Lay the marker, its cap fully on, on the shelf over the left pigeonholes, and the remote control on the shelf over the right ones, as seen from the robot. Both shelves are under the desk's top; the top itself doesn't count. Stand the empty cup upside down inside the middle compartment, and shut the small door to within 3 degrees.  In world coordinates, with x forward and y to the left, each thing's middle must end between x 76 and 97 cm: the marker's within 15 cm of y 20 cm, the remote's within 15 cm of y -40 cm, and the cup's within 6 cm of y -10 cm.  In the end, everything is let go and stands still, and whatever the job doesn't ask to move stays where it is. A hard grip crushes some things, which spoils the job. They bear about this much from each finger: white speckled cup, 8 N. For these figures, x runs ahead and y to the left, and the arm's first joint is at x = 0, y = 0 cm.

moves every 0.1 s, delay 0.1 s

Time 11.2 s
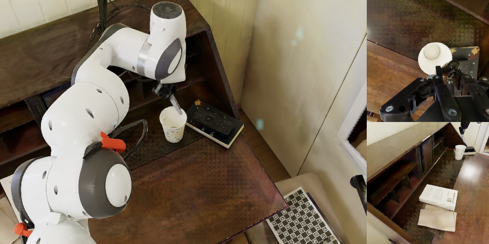C556 R490750441499600507551494586019e452661324

R490493498503439494490
R476494493506457496490
R466495487507472497490
R459497481507479498490
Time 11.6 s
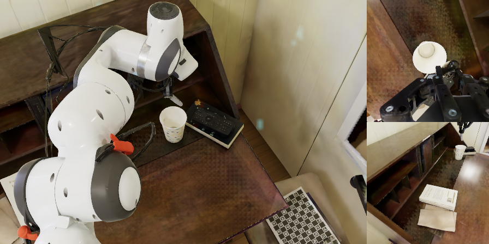C556 R487748441499599511494489599019e455658320

R456497477508481498490
R459497477508483498490
R459497476508483498490
R460497476509483498490
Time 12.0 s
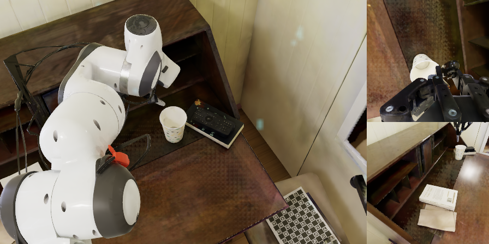C556 R473748437498598519475481595019e455652311

R463496478509484498490
R462496478509485498490
R461496478510484497490
R464495480509485497490
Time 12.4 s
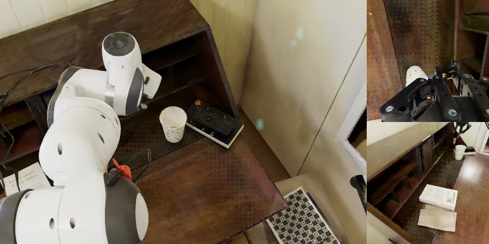C556 R460748432496596527459474587019e459647302

R463496481510485497490
R463495482510486496490
R466495483510487496490
R465496483510488496490
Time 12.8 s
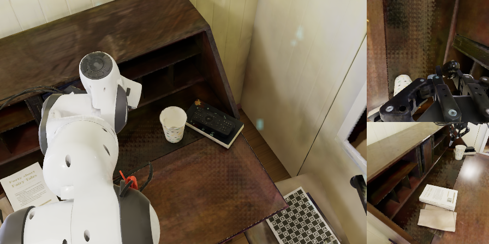C556 R447749426494593536444467576019e463644295

R464496484510488496490
R466496486510489496490
R466497486510489495490
R466497487510489495490
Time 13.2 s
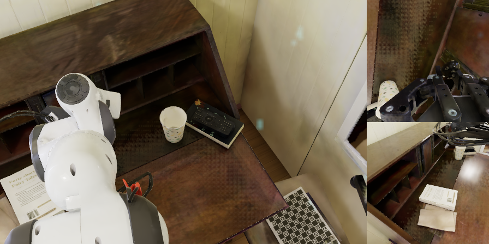C556 R433749421492589544431463563019e466643291

R468498488510490495490
R467499489510490494490
R467499490511490493490
R471500492510492493490
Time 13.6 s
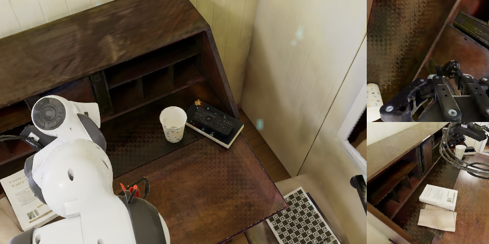C556 R419749415489585552421461547019e467642289

R473501493510492493490
R473502495511492492490
R475502498511493492490
R474503500511493492490
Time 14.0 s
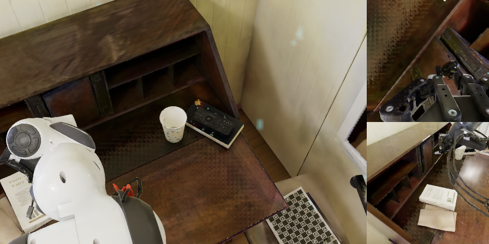C556 R406750408487580558413463532019e465642289

R472502504512493491490
R473503508512494491490
R471504510513495490490
R469505512514495489490
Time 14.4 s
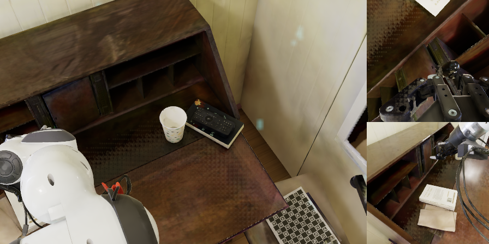C556 R395752400483575563408466516019e463642289

R468504513515496489490
R465504513516496488490
R464503513516496488490
R464503513516496489490
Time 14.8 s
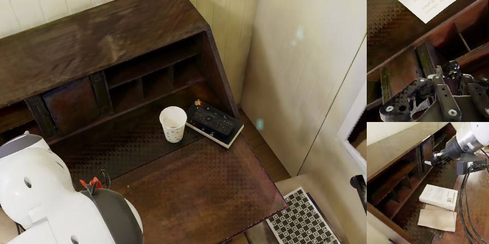C556 R383754396483570569404474503019e458643290

R463503513517496489490
R463503513517495489490
R464503513516496490490
R474501517513498493490
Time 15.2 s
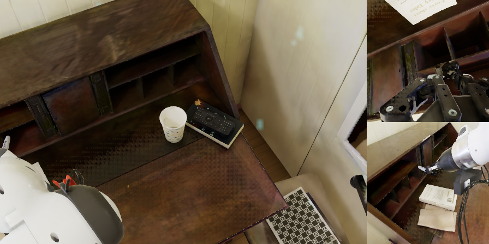C556 R371757391483564575402485491019e452644290

R477500519512499494490
R481499520512500495490
R482498520512500495490
R483498519511500496490
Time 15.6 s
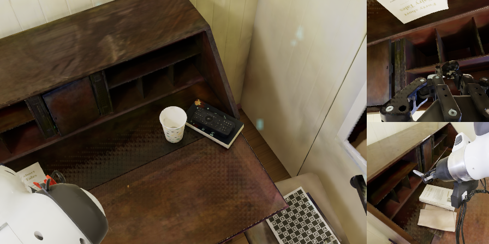C556 R364758389483560578401492485019e447646291

R485498520510501497490
R487497521509501497490
R489497521509501497490e486508511
R489497521509501497490e486508510
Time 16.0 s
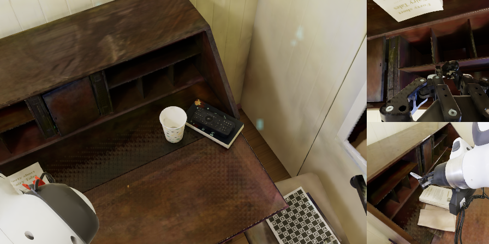C556 R360759387483557580402495482019e444646291

R490497521509501497490
R493497523508502498490
R496497524507502498490
R498497525506503499490
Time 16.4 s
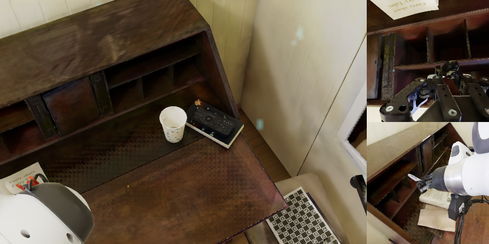C556 R357759386482555582402498480019e443647291

R500496526506503499490
R500496526506503499490
R500496525506503499490
R500496525505503499490
